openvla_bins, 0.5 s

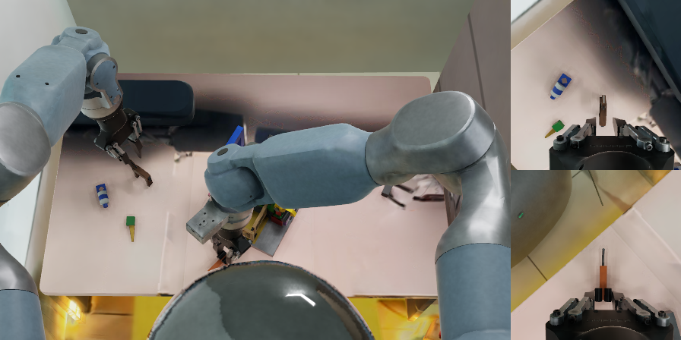R -60 170 1251, -10 53 84, -73 -62 31, 23. L -238 -21 1269, 13 52 84, 59 -73 35, 25. Camera 1215, 0 -43 -90

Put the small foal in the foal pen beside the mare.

128 128 127 128 129 128 85 128 128 128 128 128 128 64
